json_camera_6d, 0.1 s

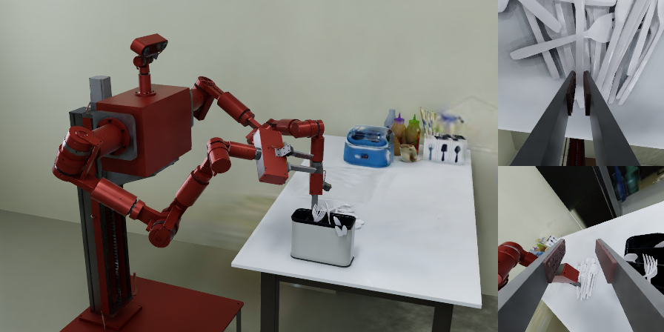R 181 -8 1754, 91 16 39, 10 82 -56, 41. L 225 156 2038, -1 94 34, -9 34 -94, 10. Base. Camera 870, 0 -94 -34
{"right": {"position": [0.181, -0.008, 1.754], "rotation": [0.411, -0.547, -0.729, 0.102, 0.822, -0.560], "gripper": 0.041}, "left": {"position": [0.225, 0.156, 2.038], "rotation": [0.996, 0.038, -0.082, -0.090, 0.340, -0.936], "gripper": 0.010}, "base": [0.000, 0.000, 0.000]}

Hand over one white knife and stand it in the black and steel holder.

{"right": {"position": [0.181, -0.008, 1.754], "rotation": [0.411, -0.548, -0.728, 0.103, 0.822, -0.561], "gripper": 0.040}, "left": {"position": [0.222, 0.145, 2.035], "rotation": [0.996, 0.032, -0.081, -0.087, 0.345, -0.935], "gripper": 0.006}, "base": [0.000, 0.000, 0.000]}
